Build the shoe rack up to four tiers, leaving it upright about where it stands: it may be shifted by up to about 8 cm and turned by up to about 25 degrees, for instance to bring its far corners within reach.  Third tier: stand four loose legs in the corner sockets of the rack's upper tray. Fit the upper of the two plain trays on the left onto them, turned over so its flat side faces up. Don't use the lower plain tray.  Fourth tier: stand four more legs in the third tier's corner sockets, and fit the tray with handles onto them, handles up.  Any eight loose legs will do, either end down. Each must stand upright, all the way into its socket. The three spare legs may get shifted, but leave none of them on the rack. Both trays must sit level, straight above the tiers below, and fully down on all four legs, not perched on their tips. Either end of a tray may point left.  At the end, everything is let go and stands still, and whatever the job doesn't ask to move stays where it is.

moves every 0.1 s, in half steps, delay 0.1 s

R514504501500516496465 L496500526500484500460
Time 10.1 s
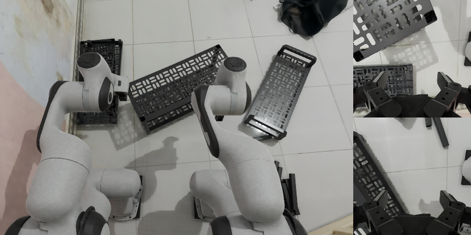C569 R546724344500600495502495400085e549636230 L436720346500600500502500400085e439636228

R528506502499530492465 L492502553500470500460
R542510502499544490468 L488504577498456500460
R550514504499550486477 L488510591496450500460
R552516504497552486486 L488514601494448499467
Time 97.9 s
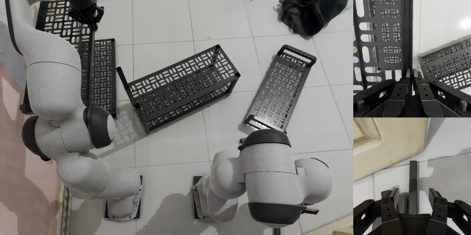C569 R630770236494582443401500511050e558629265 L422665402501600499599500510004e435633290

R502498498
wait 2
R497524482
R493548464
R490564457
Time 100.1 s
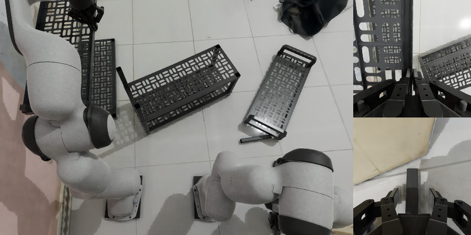C569 R627789220492580441401499512050e581635255 L422665402501600499599500510004e435633290

R503508510
R503506510506500498460
R500506506504500500460
R500504504502500500460
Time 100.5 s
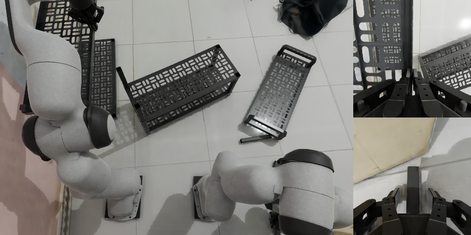C569 R628790221493582442401500512038e581635255 L422665402501600499599500510004e435633290

R498502502502500500462
R500500502500500500470
R500500500500498500479
R500500500500498500479
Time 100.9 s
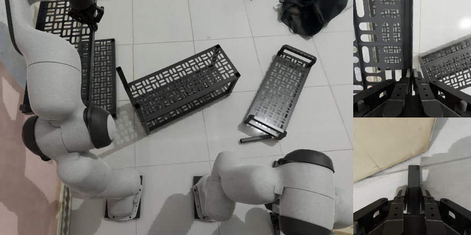C569 R628790221493582443401500512021e581636255 L422665402501600499599500510004e435633290

R500500500500500500479
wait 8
R498478500
R498456500
R503420510502498500490
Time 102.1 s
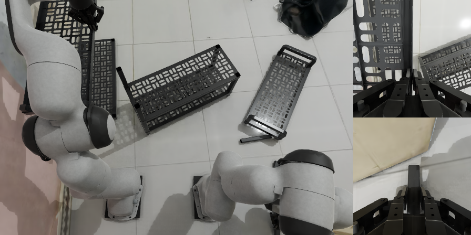C569 R628790221493582443401500513021e579635256 L422665402501600499599500510004e435633290

R510386519
R517384541506492500490
R521392560506490500490
R520410573508490499490
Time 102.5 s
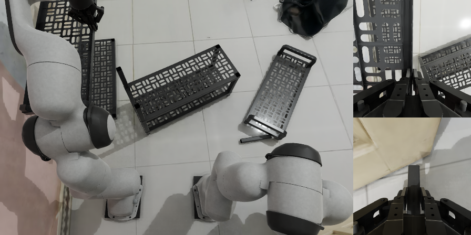C569 R633778225494585447401501513021e570631259 L422665402501600499599500510004e435633290

R507438558504490502490
R507446558504490504490
R507450562506492503490
R516446571508492503490
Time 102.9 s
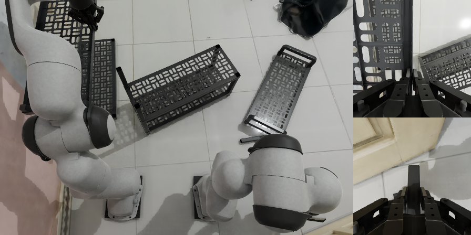C569 R637771235496588452401501510021e562629263 L422665402501600499599500510004e435633290

R513452555506492503490
R515448559506490503490
R515446565508490503490
R518442575510490503490
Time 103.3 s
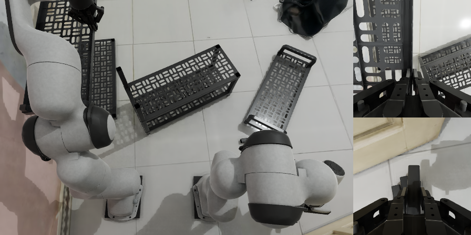C569 R641766244498590457400501508021e558629265 L422665402501600499599500510004e435633290

R513450559506492503490
R511450563508490503490
R510452569510490505490
R511448579514490505490
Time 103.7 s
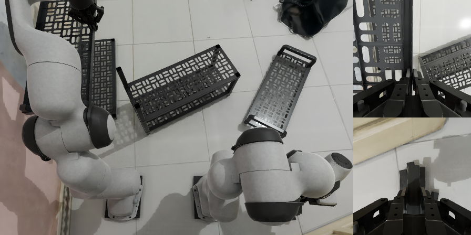C569 R645761254500593463400502505021e554628266 L422665402501600499599500510004e435633290

R505454564510490505490
R504454568510490503490
R502454572510490505490
R501450584512490505490
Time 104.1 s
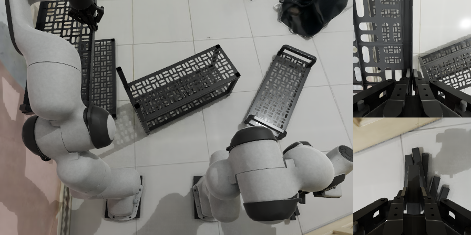C569 R648756264501595469400502502021e552628267 L422665402501600499599500510004e435633290

R497456566510490505490
R498456570510490505490
R494456575512490505490
R495452587514490505490
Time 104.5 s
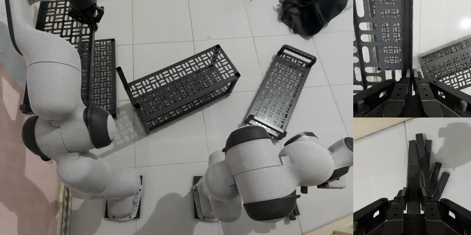C569 R650752275502597476400502500021e551628267 L422665402501600499599500510004e435633290

R492460569510490505490
R490458573512490505490
R488458577512488505490
R489454587516488505490
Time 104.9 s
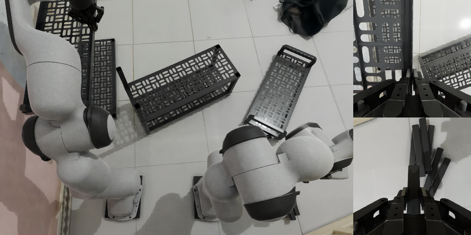C569 R651748286502598482400502497021e550628268 L422665402501600499599500510004e435633290

R488460569510490505490
R484460572512490505490
R480460578513488507490
R479458590517488507490
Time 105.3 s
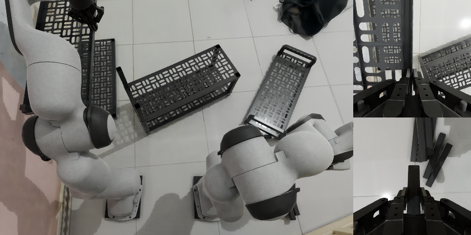C569 R652744297502599489400502495021e549628268 L422665402501600499599500510004e435633290

R480464572512490505490
R478464574512490505490
R476464578513488507490
R473460589517488507490
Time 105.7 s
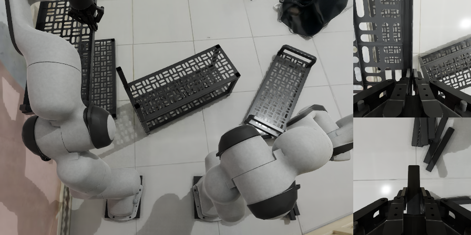C569 R651740308502600496400502492021e549628268 L422665402501600499599500510004e435633290

R476466572513488507490
R474466574513488507490
R472468579513488507490
R469466591517488507490
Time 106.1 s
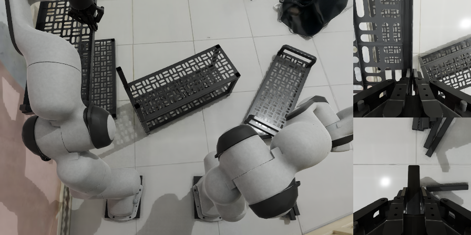C569 R649736319502600503401502489021e549628268 L422665402501600499599500510004e435633290

R472472573513488507490
R470474575513488507490
R468474579515488509490
R465472591517486509490
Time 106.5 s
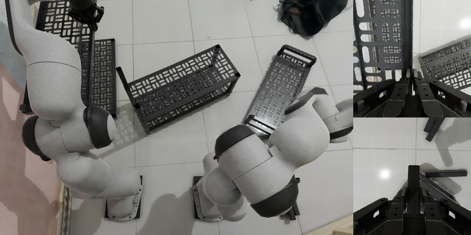C569 R647733330501599510401502487021e549628269 L422665402501600499599500510004e435633290

R470476575513488507490
R466476577513488507490
R465476581513488509490
R461474592517486509490
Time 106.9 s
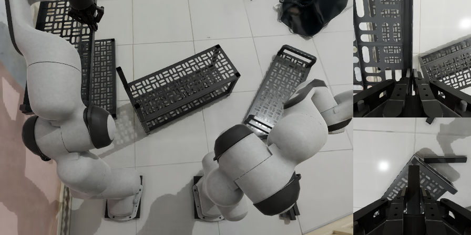C569 R644730341499599517401502484021e549628270 L422665402501600499599500510004e435633290

R468478573513488507490
R464478575513488507490
R460478580515488507490
R453476592517486507490
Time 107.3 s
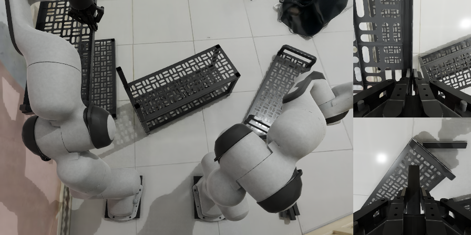C569 R640727351496597523402501482021e550628271 L422665402501600499599500510004e435633290

R462480573514488505490
R460480576514488505490
R458480578516488505490
R453478588518486504490
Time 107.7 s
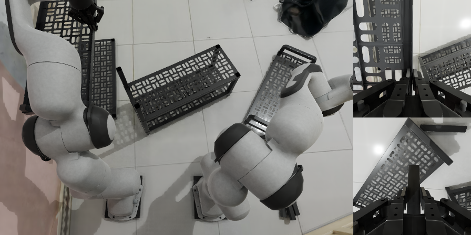C569 R635725362493595530402500479021e550628271 L422665402501600499599500510004e435633290

R462482571514488505490
R458482574514488505490
R456482578516488505490
R451478588518488504490
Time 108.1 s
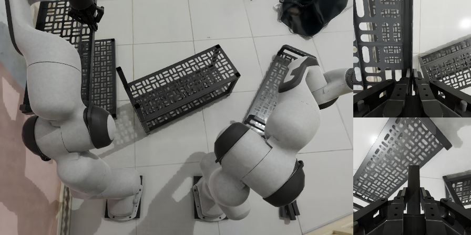C569 R629722372490593536403499476021e551629273 L422665402501600499599500510004e435633290

R458482572514488503490
R454482574514488503490
R448482577516488503490
R441480585518488504490
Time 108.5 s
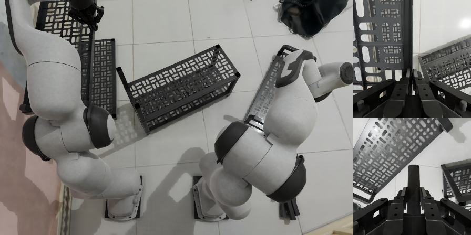C569 R624720382488590542404499473021e552629274 L422665402501600499599500510004e435633290

R451484566514488503490
R447484567514488505490
R444484569516488505490
R434482578518488504490
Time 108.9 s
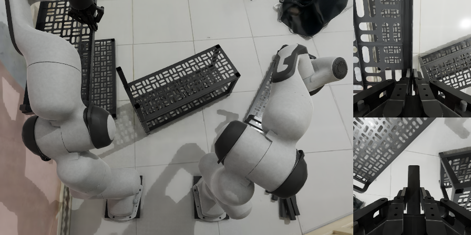C569 R617718391484587547405499470021e552629276 L422665402501600499599500510004e435633290

R445486563516490503490
R441486565516488503490
R439484567516488505490
R432482576518488504490
